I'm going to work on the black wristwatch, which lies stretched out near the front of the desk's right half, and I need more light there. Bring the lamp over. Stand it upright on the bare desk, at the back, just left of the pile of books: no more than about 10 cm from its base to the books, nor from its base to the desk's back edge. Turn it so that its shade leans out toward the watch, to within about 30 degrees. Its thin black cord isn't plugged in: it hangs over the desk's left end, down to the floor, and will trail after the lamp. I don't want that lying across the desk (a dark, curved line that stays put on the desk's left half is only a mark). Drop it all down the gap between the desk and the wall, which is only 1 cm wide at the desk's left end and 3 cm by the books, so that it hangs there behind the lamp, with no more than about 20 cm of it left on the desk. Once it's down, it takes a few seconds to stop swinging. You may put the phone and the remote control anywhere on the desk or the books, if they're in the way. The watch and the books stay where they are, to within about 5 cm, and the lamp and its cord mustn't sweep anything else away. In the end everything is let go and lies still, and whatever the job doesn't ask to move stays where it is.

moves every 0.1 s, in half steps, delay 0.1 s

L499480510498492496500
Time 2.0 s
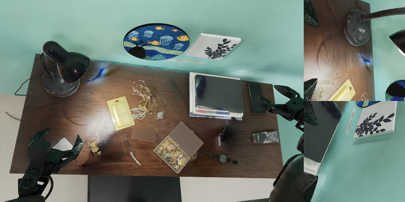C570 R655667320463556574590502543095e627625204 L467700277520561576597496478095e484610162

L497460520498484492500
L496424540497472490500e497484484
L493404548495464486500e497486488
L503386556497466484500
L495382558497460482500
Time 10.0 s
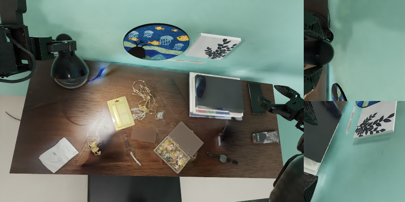C570 R655667320463556574590502543095e627625204 L469655338531576557595470488053e438602226

L596484497500500498490
L576486498
L556490499
L528498499e502500502
L516502495e494494498
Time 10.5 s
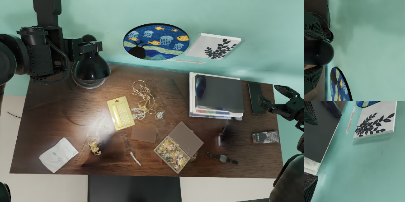C570 R655667320463556574590502543095e627625204 L486651338532575558594469489053e446609229

L508502496
L506504496
L508504496
L508504498
L504504498
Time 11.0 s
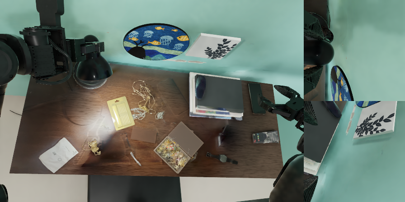C570 R655667320463556574590502543095e627625204 L487651338532575557594469488053e445609229

hold
hold
hold
L520494491502498502490
L537488482506498504490
L567476480504498500490
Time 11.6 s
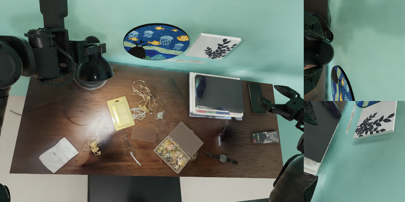C570 R655667320463556574590502543095e627625204 L489651336530575558595471489053e447610229

L581470482
L595470487502498498490
L602472491502496498490
L610484490
L620490490502500498490
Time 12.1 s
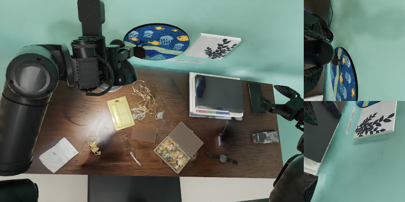C570 R655667320463556574590502543095e627625204 L510645333527575560595471493053e457618230

L630492489502498498490
L637492487500498498490
L640494489500498498490e574518530
L634494491e566510533
L624500491500500502490
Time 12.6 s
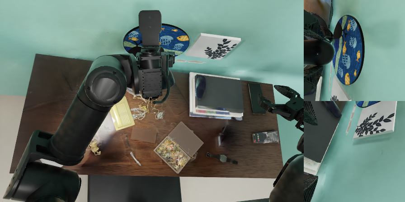C570 R655667320463556574590502543095e627625204 L541644331525574562595470498053e476624236

L618502494500498500490
L616502494e558496531
L612506494500500500490e548490536
L588510499502498504490
L570510498
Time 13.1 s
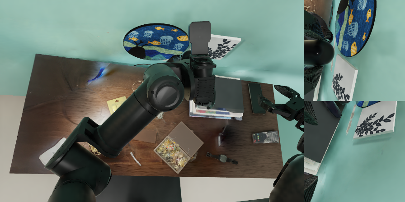C570 R655667320463556574590502543095e627625204 L569645331523574563595470501053e492624243

L548522497e511490519
L534532500500500500490e491490520
L516542503
L510544501
L506534498
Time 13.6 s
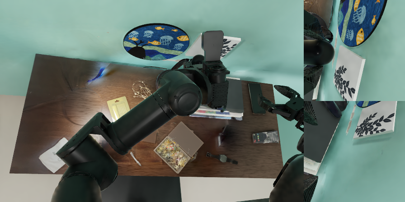C570 R655667320463556574590502543095e627625204 L579652331522574563595470502053e495623247

L502528494e481492513
L500520496e477490519
L500514502
L498516500
L498516496
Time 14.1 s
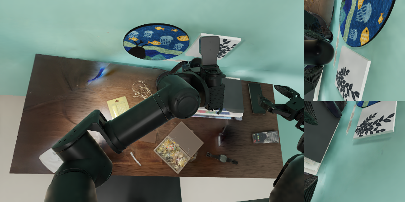C570 R655667320463556574590502543095e627625204 L580656332523574564595470502053e493622248

L498516494e489494511
L498516494e489494511
L498514494
L496514494
L496514494
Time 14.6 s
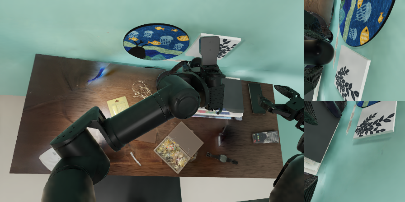C570 R655667320463556574590502543095e627625204 L580656332523573564595469501053e491621250

L496514494
L496514494
L496514494
L496512494
L496512494
L496514494
L496512494
L496512494
L496512494
L496512494
L498506498498500502540
L500500500500500500540
L502498500500500500538
L502494500502500498521e494496508
L497476484502500498507e484496507
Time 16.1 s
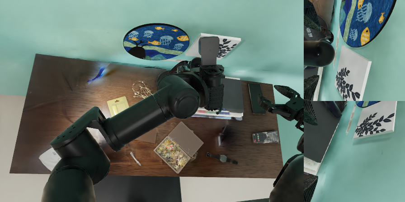C570 R655667320463556574590502543095e627625204 L580657332522574564595470502090e491621250

L490460468
L488442455
L481436445500502500500
L463446438500512500500
L446460433502518498500
